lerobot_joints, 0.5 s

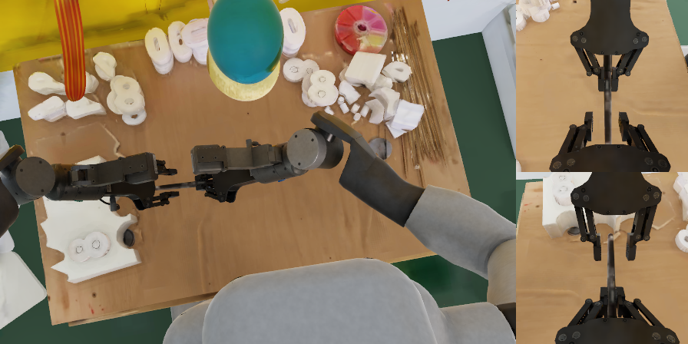R joints 15 21 -56 -88 -3 23 41, 283 104 105, 3 75 -67, 100 -4 -1, 10. L joints -50 62 100 -87 -34 -16 -38, 289 156 117, -4 -74 -67, -100 5 0, 32. Camera 108 30 1248, 15 -2 -99, -16 -99 0
{"right_j1.pos": 15.3, "right_j2.pos": 20.6, "right_j3.pos": -55.6, "right_j4.pos": -87.8, "right_j5.pos": -2.8, "right_j6.pos": 23.1, "right_j7.pos": 41.4, "right_grip.pos": 14, "left_j1.pos": -50.4, "left_j2.pos": 62.1, "left_j3.pos": 100.1, "left_j4.pos": -87.3, "left_j5.pos": -33.6, "left_j6.pos": -15.8, "left_j7.pos": -38.4, "left_grip.pos": 45}

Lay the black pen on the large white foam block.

{"right_j1.pos": 15.3, "right_j2.pos": 20.6, "right_j3.pos": -55.6, "right_j4.pos": -87.8, "right_j5.pos": -2.9, "right_j6.pos": 23.1, "right_j7.pos": 41.4, "right_grip.pos": 0, "left_j1.pos": -49.5, "left_j2.pos": 59.2, "left_j3.pos": 100.4, "left_j4.pos": -85.6, "left_j5.pos": -33.0, "left_j6.pos": -15.0, "left_j7.pos": -37.0, "left_grip.pos": 0}
